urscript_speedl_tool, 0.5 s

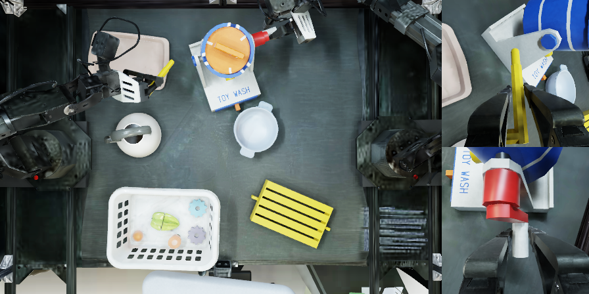R 124 758 295, -58 78 -25, -37 2 93, 17. L -146 724 169, 67 65 37, 74 -59 -32, 13. Camera 870, 1 100 1, 100 -1 0

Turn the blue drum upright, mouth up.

speedl(in_tool([0.072, -0.016, -0.086, 0.00, -0.01, 0.01]), a=5) # right
rq_move(255) # right
speedl(in_tool([0.048, -0.254, 0.000, 0.82, -0.68, 0.38]), a=5) # left
rq_move(255) # left
